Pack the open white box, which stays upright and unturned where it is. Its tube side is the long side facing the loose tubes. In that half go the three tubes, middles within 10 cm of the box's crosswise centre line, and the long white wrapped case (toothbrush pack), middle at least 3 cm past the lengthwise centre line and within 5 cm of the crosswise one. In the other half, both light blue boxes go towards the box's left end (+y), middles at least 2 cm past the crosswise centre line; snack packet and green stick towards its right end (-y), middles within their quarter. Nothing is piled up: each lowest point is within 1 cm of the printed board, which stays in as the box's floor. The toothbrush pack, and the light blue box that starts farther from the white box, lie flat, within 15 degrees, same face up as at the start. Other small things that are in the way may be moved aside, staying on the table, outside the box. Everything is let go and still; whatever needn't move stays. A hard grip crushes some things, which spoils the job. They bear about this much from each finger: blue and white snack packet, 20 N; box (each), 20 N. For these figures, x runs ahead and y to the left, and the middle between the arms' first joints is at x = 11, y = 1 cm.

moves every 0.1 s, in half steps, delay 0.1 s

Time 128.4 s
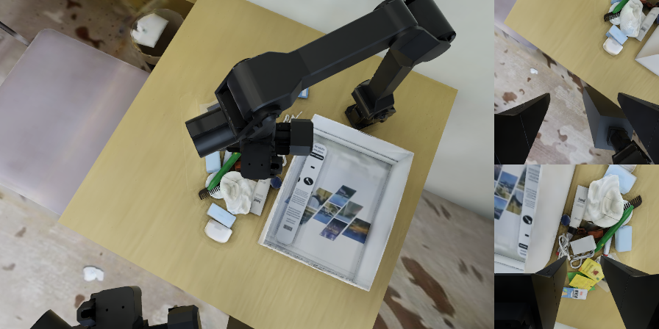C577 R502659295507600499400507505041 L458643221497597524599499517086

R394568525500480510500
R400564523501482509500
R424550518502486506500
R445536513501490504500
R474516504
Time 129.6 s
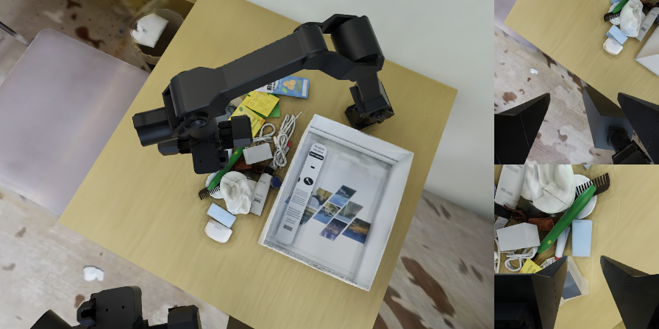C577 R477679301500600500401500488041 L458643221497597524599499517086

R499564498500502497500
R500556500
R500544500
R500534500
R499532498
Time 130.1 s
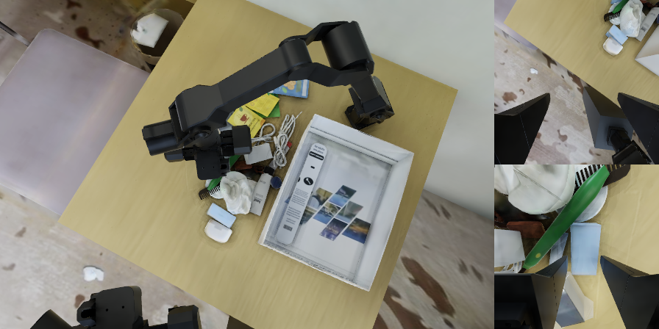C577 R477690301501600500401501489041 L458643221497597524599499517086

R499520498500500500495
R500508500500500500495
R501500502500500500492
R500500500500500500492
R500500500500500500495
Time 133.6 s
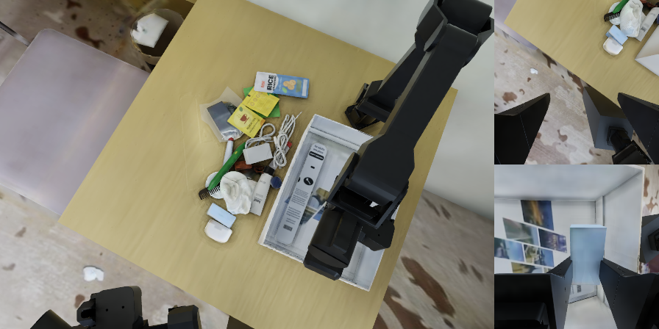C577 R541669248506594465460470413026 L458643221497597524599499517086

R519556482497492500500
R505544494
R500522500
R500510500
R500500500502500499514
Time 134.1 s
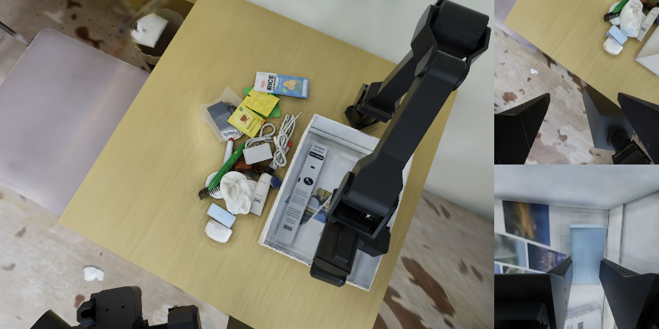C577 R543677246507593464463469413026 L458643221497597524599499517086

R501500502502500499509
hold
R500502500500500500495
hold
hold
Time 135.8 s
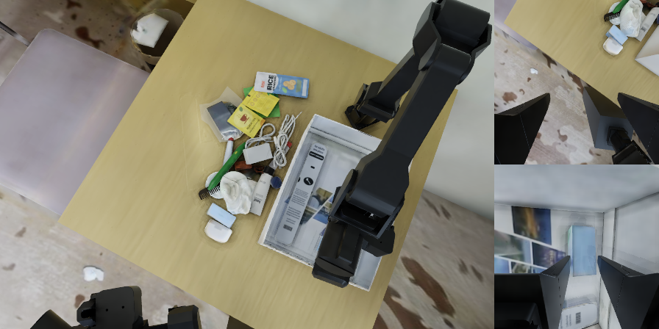C577 R543670248506593464458470415034 L458643221497597524599499517086

R476450621511592492540
R477454628513596491540
R476456634512600489530
R476456634513602491508
R476462634512602489500
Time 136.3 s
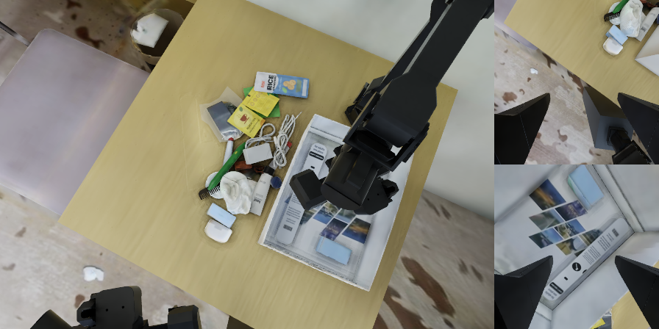C577 R537659277488597478408481466078 L458643221497597524599499517086

R477466632509602489500
R475478632505604486500
R478488630502602486500
R478500627499602486500
R479506624497602485500
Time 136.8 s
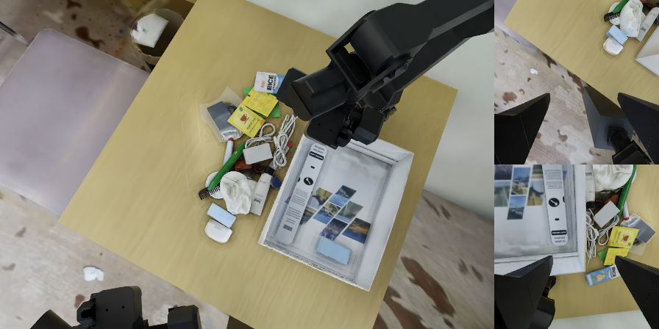C577 R531652309488599497415491551078 L458643221497597524599499517086

R477528622495602486500
R476552621495600486500
R480582608493588487500
R482598595491578491500
R485608578491564494500
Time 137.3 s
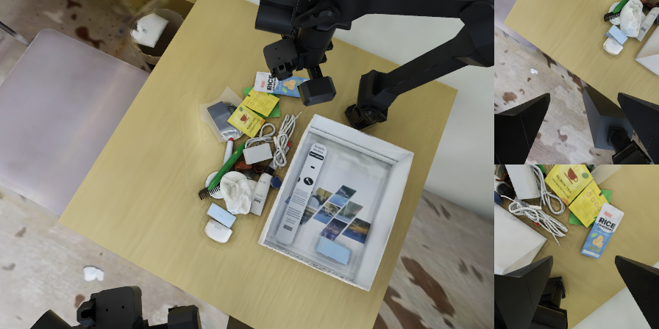C577 R525667340499600498487502599078 L458643221497597524599499517086

R485610568492554496500
R490590537496530498500
R497570512499510498500
R498536501
R503512500
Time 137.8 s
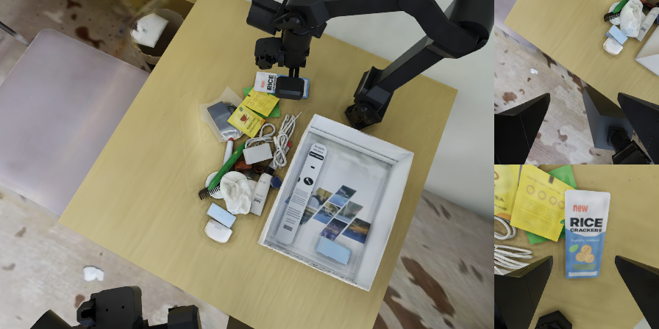C577 R523686348500600495512505599078 L458643221497597524599499517086

hold
hold
hold
hold
R500504500501502502500
R503506500501504502500
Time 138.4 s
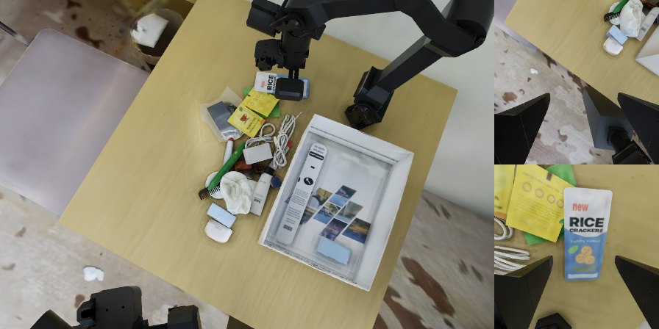C577 R524687348500600495512505599078 L458643221497597524599499517086

R507508500
R507508500500504500500
R504506499
R504506499
R503508500500502500500
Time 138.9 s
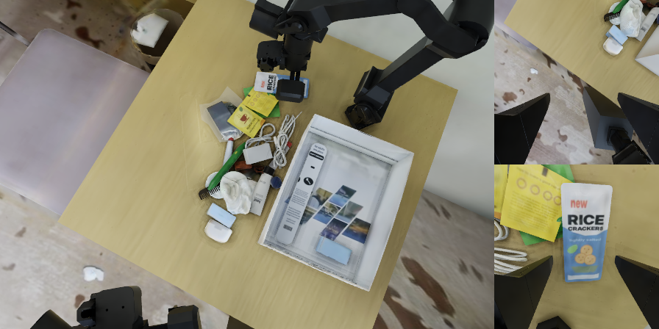C577 R525689348499600495514505599078 L458643221497597524599499517086

R502510499
R502510499502504499500
R503506498
R502506499
R500508500
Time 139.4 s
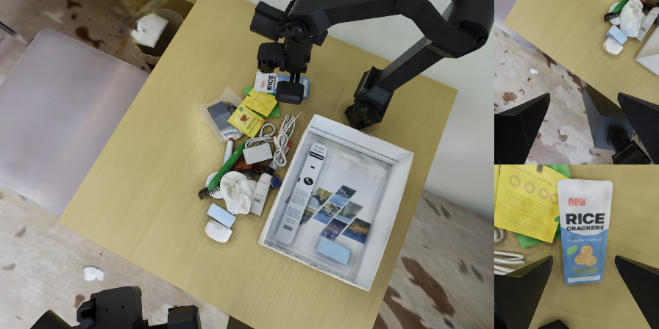C577 R525690348500600496517504599078 L458643221497597524599499517086

R500510500
R502512499
R500506500
R502506499
R500508500
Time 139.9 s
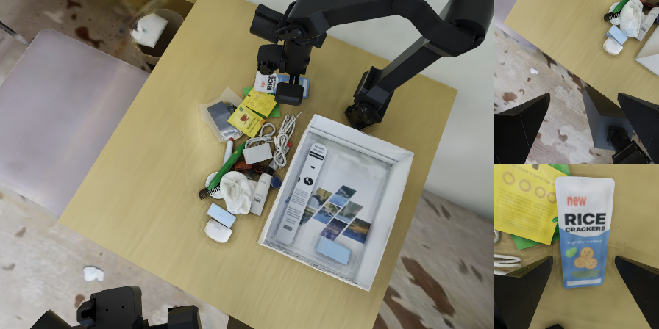C577 R525692348500600496517504599078 L458643221497597524599499517086

R502512499
R500510500
R502508499
R502508499
R500508500
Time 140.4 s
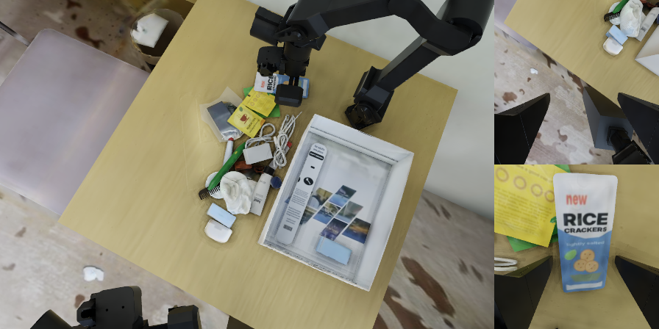C577 R525694348500600496517504599078 L458643221497597524599499517086

R502510499
R502510499
R502508499
R500500500
hold
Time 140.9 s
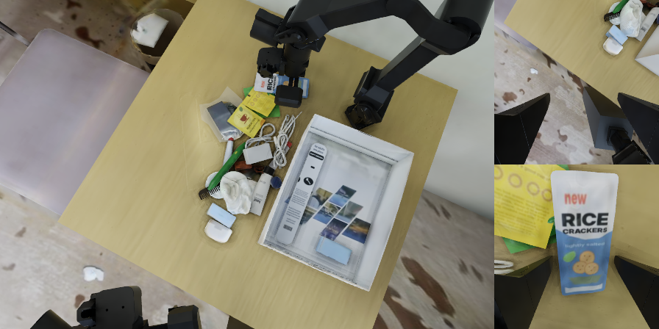C577 R525695348500600497517503599077 L458643221497597524599499517086

R500500500
R500498500
R500496497
hold
hold
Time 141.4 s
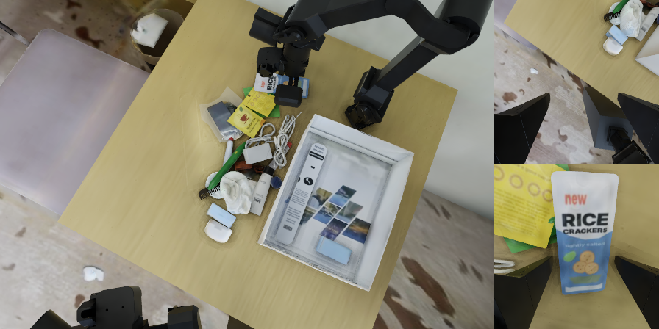C577 R525695348500600496517503599077 L458643221497597524599499517086

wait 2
R500502500
R501504502
R500504500501500502495
R500504500501500502495
R500502500500500500492
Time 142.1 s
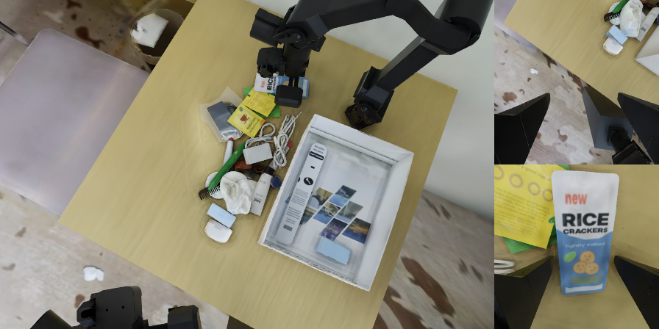C577 R525695348499600497516503599072 L458643221497597524599499517086

R500500500500500500492
R500500500500500500495
R500500497500500500496
R500502500500500500494
R502502499499500498495
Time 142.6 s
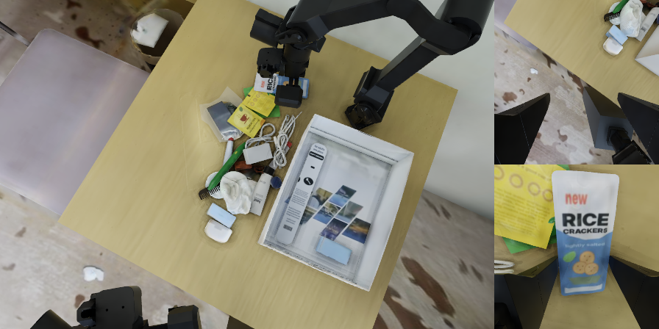C577 R525695348499600497516503599061 L458643221497597524599499517086

hold
hold
hold
R500500500500500500507
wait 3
R500476500
R501454502
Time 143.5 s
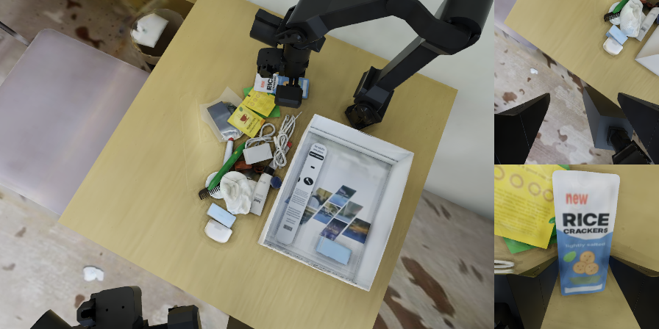C577 R525695348499600497516503599060 L458643221497597524599499517086

R510420483497490500500
R519400462497480500500
R527392438499466508500
R535392425500458517500
R536392420501452529500
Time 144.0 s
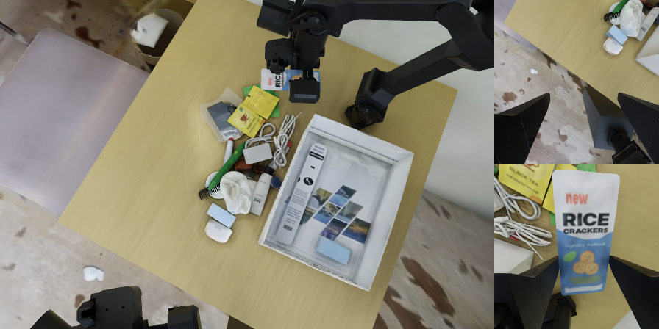C577 R530671338496600495495505600060 L458643221497597524599499517086

R537392419500452537500
R540400412492448540500
R542406405485444538500
R549432390473434527500
R555454379465426520500
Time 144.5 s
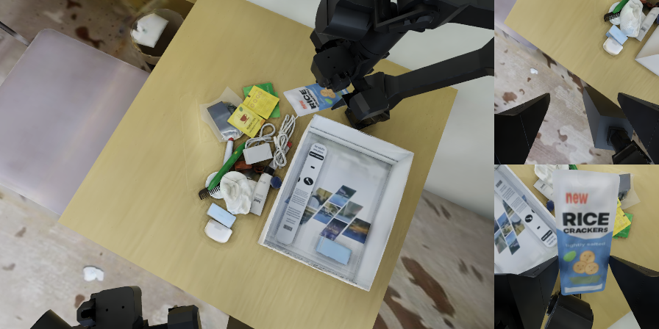C577 R538649317472594481454505589060 L458643221497597524599499517086

R560480378481426491500
R539494425498452484500
R539502425511452475500
R546532413520444473500
R560558402524436475500
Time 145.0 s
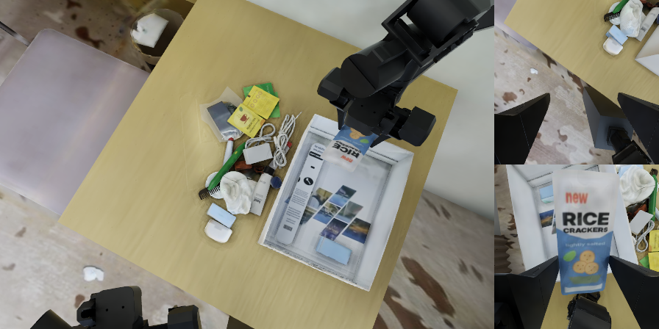C577 R552646291502593465414519546060 L458643221497597524599499517086

R539602447534466478500
R524626482537486483500
R512620503527498490500
R508602504518500494500
R501570502508500497500
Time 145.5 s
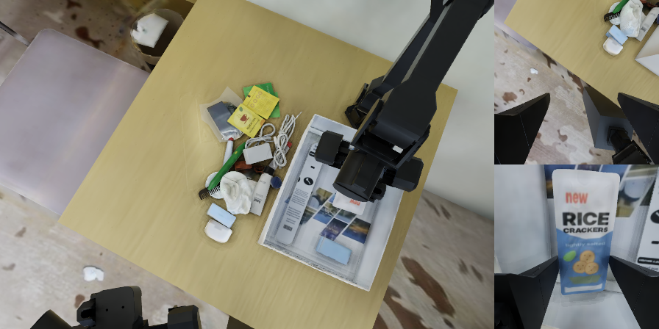C577 R558671285519598490410521538060 L458643221497597524599499517086

R500548500
R499522498
R500508500
R500500500498500501514
R500500500500500500509
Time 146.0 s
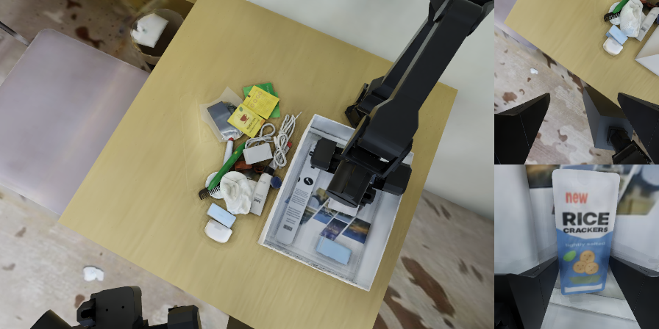C577 R558679285520598492410521538063 L458643221497597524599499517086

hold
R500500500500500500495
hold
hold
hold
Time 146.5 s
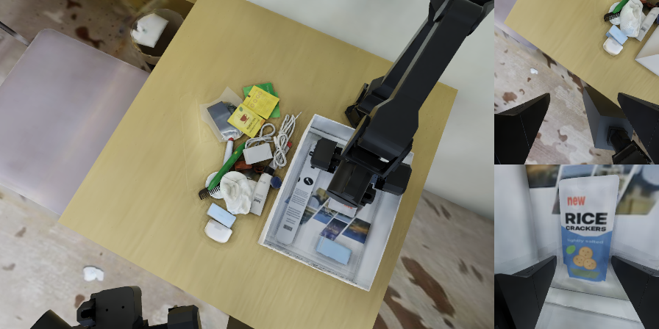C577 R558680285520598492410521538069 L458643221497597524599499517086

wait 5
R498476501
R498452501
R487442499500502503500
R477446502
R470454499500502503495
R471462501501502502495
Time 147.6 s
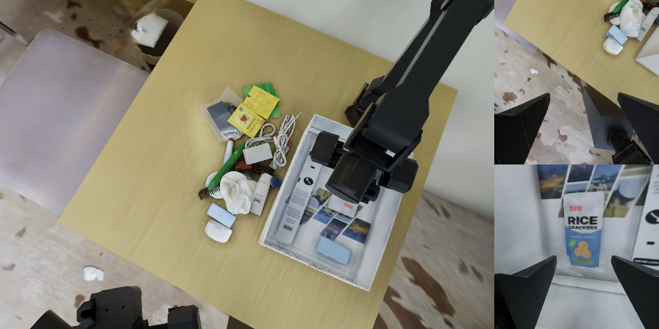C577 R555667285518598492410520540066 L458643221497597524599499517086

R471464501501502502492
R470464502501502502492
R468464501502502503495
R466466500502502503492
R455464503501504504492
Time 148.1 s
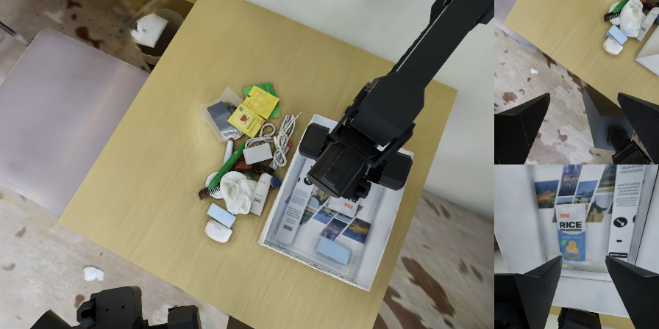C577 R547659285516598493411518542048 L458643221497597524599499517086

R445464505501506504492
R415470512501508509492
R387476518502510513492
R370502522505512511496
R366524523509512509492
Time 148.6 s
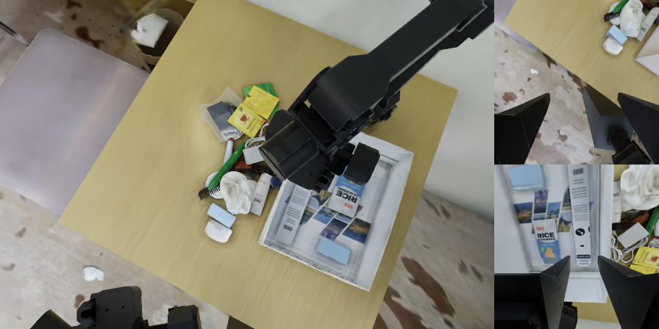C577 R525653288509599493413511548030 L458643221497597524599499517086

R370552522507512507500
R378564522507510510505
R385572519506510508500
R390572518506510508500
R416558514505508506500
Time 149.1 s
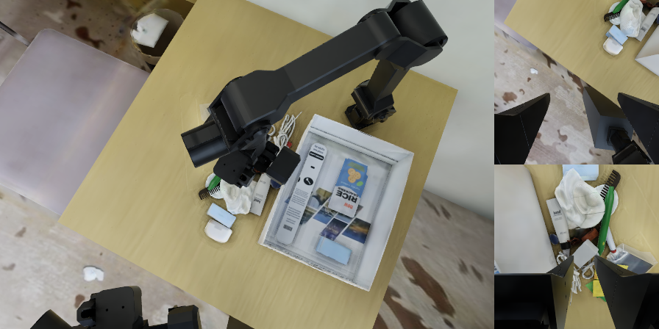C577 R495669293503600498418503557025 L458643221497597524599499517086

R440542509504506505500
R471520504
R488506501
hold
hold
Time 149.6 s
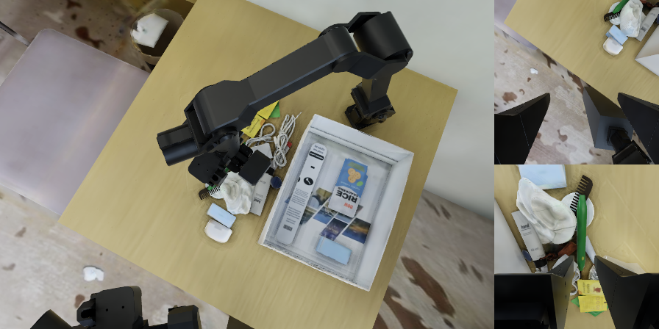C577 R487675295501600500420501559025 L458643221497597524599499517086

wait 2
R497518500
R498538497500498500500
R498558497
R498564497500496500500
R499556498
R499544498
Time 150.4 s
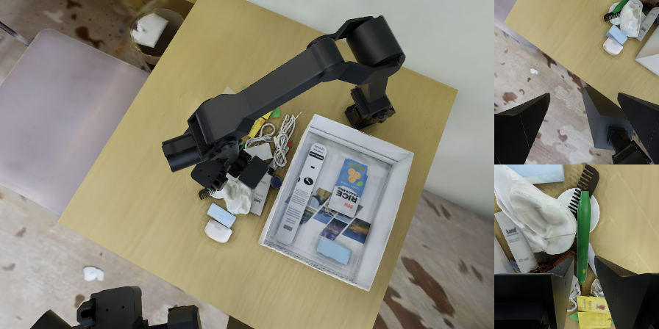C577 R487687294501600500418500558025 L458643221497597524599499517086

R500536500
R500532500
R500518500500500500493
R500508500500500500493
R500502500500500500487
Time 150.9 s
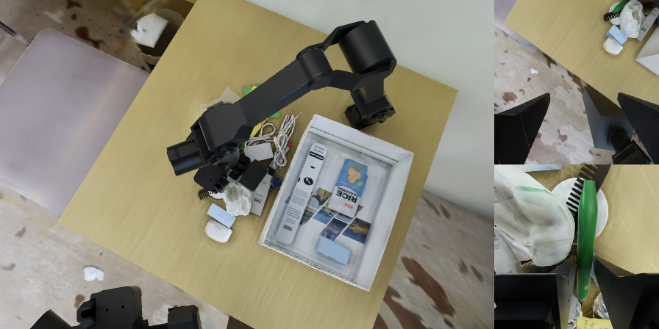C577 R487693294500600500418500557017 L458643221497597524599499517086

R500500500500502500491
R500500500500502500493
R500500500500500500495
R500500500500500500495
R500500500500500500495
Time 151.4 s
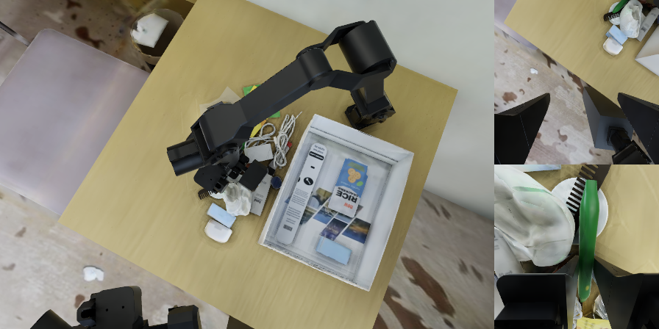C577 R487693294500600500418500558014 L458643221497597524599499517086

R500500500500500500504
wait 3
R503478500
R503456500
R521422495498498497500
R543404491496496495500
R568396485494494492500
R582398480493494490500
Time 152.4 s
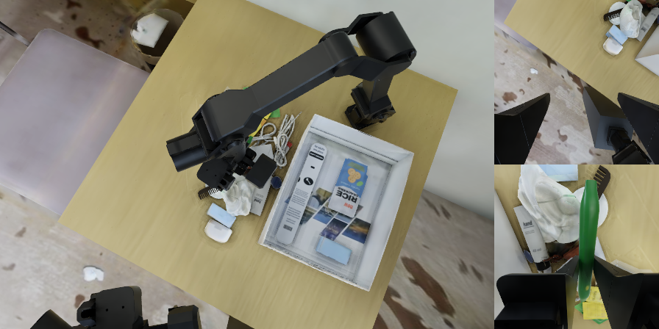C577 R493677293503600499417504556014 L458643221497597524599499517086

R590400477492494489500
R589398480492492489500
R590398477483492500500
R590400477474492512500
R599434473470490509500
